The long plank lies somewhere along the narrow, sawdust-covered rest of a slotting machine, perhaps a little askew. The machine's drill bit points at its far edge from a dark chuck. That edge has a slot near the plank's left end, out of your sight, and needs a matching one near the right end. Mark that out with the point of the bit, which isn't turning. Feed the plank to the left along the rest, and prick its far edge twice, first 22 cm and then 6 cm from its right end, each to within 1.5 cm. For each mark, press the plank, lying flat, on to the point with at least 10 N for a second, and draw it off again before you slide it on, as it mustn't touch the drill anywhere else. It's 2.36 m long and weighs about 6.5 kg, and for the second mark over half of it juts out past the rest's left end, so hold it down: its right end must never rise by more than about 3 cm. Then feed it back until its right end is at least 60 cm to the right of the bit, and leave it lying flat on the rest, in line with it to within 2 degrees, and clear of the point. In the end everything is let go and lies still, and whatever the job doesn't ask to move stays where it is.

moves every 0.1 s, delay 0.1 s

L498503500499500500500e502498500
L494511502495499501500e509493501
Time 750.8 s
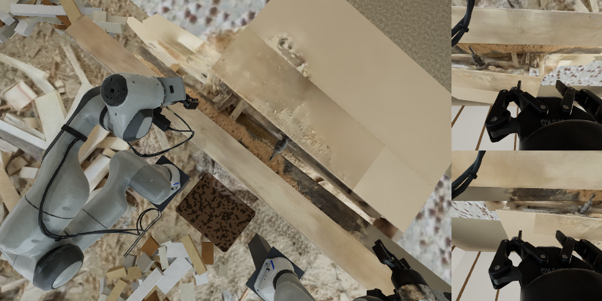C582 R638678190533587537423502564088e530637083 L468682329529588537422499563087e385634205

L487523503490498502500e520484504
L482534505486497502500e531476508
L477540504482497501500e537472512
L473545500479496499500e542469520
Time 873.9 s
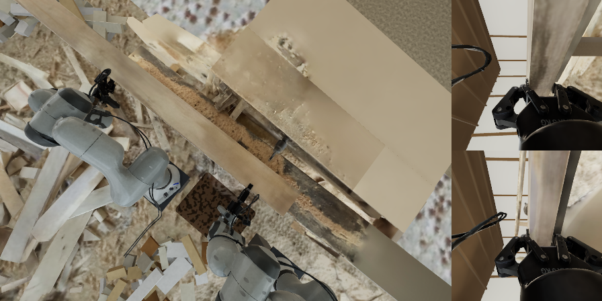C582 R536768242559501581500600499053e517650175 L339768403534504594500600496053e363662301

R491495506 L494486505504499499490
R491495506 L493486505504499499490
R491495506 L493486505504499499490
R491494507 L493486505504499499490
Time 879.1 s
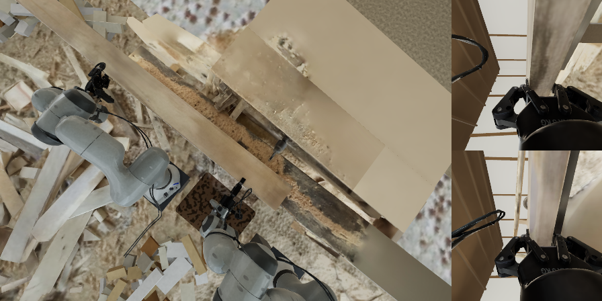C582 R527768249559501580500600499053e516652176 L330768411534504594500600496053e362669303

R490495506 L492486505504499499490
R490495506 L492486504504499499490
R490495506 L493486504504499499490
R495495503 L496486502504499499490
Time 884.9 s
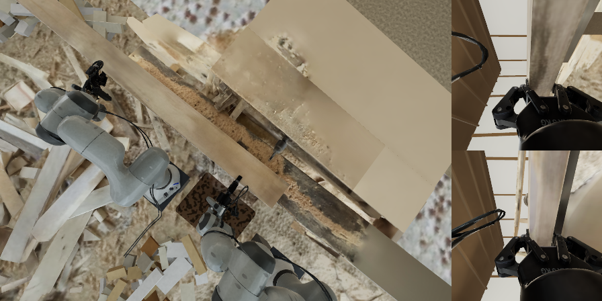C582 R523768252559500580500600500053e515654177 L326768415534503594499600498053e361673304

R488497510 L490487507
R488497510 L490487507
R488497510 L490487507
R488497510 L490487507
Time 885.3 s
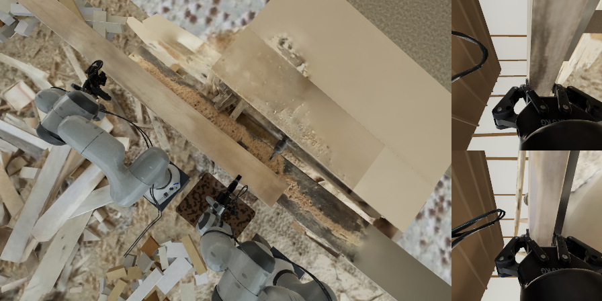C582 R522768253559500580500600500053e514655177 L325768416534503594499600498053e361674304

R488497510 L490487507
R488496509 L490487507
R488497509 L490487507
R488497510 L490487507
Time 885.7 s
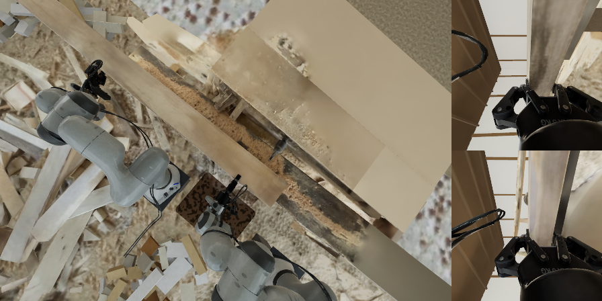C582 R521768254559500580500600500053e514655177 L324768416534503594499600498053e361675304

R488497510 L490487507
R488497510 L490487507
R488497509 L490487507
R488497509 L490487507
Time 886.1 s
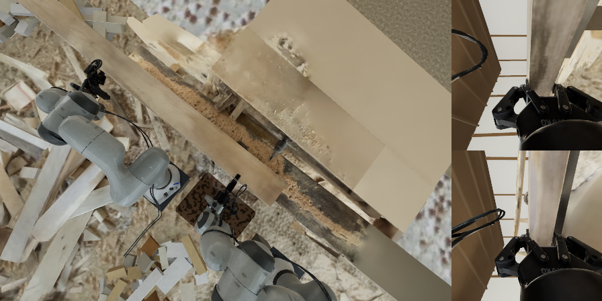C582 R520768254559500580500600500053e514655177 L324768417534503594499600498053e361675304

R488497510 L489487508
R488497510 L489487508
R488497510 L490487507
R488497509 L490487507
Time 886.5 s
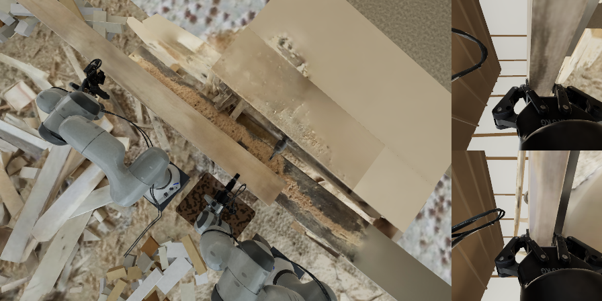C582 R520768255559500580500600500053e514656177 L323768417534503594499600498053e361676304

R488497509 L490487507
R488497509 L490487507
R488497509 L490487507
R488497509 L490487507
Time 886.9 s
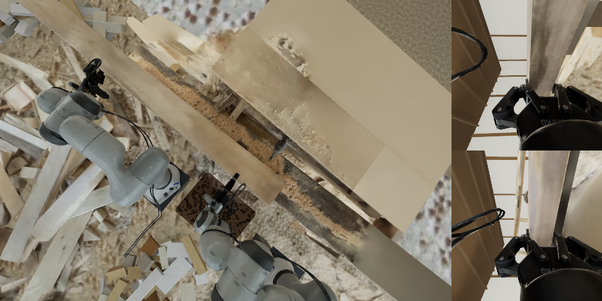C582 R519768255559500580500600500053e514656177 L322768418534503594499600498053e361677304

R488497510 L489487507
R488497510 L489487507
R488497509 L490487507
R488497509 L490487507
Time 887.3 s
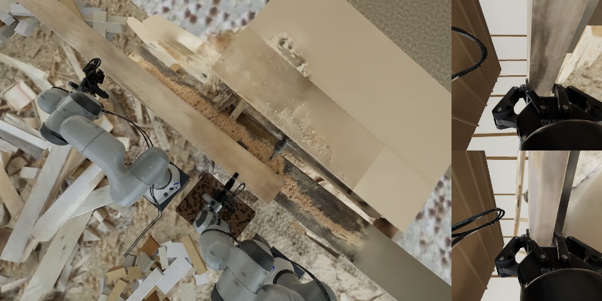C582 R518768256559500580500600500053e514656177 L321768419534503594499600498053e361678305

R488497509 L490487507
R488497509 L490487507
R488497509 L490487507
R488497510 L490487507
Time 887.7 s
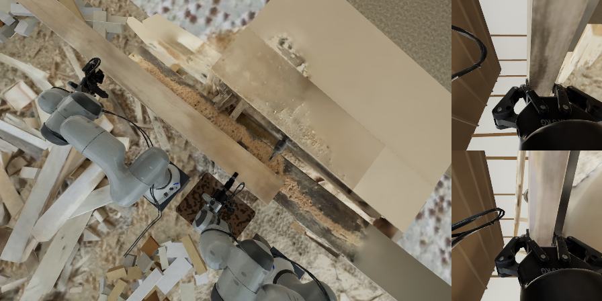C582 R518768257559500580500600500053e514657177 L321768419534503594499600498053e361678305

R488497510 L489487507
R488497510 L489487507
R488497509 L490487507
R488497509 L490487507
